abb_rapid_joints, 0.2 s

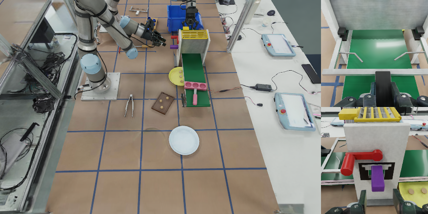R joints 115 -74 142 -216 -113 13, 461 -123 186, 86 -2 -50, -2 -100 0, 42. L joints -90 -126 -89 -56 46 93, 670 51 128, -1 -70 -71, -100 2 -1, 25. Camera 427 -1124 998, 0 50 -87, 100 -1 -1
T_ROB_R: MoveAbsJ [115.3,-73.8,142.2,-216.2,-112.8,12.9], vmax, fine, tool0;
T_ROB_R: g_MoveTo 41.8;
T_ROB_L: MoveAbsJ [-89.9,-125.5,-88.5,-56.1,45.6,92.9], vmax, fine, tool0;
T_ROB_L: g_MoveTo 24.7;

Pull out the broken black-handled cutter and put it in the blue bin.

T_ROB_R: g_MoveTo 41.6;
T_ROB_L: MoveAbsJ [-89.2,-124.8,-88.5,-57.5,45.5,93.6], vmax, fine, tool0;
T_ROB_L: g_MoveTo 0.2;
